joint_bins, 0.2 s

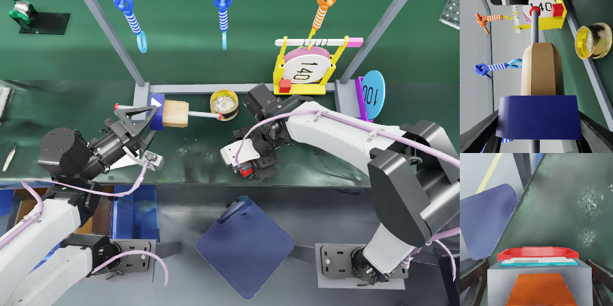R joints 38 113 71 -43 -28 -78, 242 -24 38, -22 42 -88, 89 46 -1, 88. L joints -3 64 14 40 41 103, 301 185 190, 71 -69 -14, -2 18 -98, 60. Camera 55 3 715, 30 2 -95, 2 -100 -2

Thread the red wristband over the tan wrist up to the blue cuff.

128 128 128 128 128 128 254 128 128 128 128 128 128 56
